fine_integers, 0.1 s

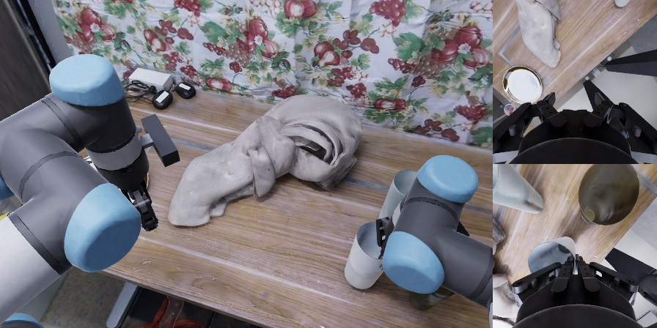R 435 -218 167, 3 3 -100, -84 -55 -4, 4. L 331 245 312, 4 -1 -100, -68 -73 -2, 85. Camera 24 -45 873, 62 19 -76, 29 -96 0
43525,-21780,16652,-27303,14760,-158,445,33144,24485,31225,-29135,11528,-591,8493

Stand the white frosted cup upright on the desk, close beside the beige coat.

42183,-14644,19399,-27305,14750,-242,0,33135,24489,31210,-29135,11528,-585,8493
